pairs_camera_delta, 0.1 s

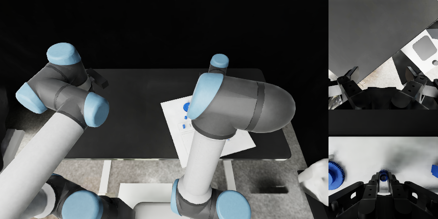R 246 -54 1104, 2 55 84, 96 -24 14, 14. L -275 15 773, -1 57 82, 75 54 -38, 85. Camera 942, -1 -54 -84

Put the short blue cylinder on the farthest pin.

R: position x=+0 y=-9 z=-12 rotation rx=+0.2 ry=+0.1 rz=-0.1 grip=-14 | L: position x=+0 y=+0 z=+0
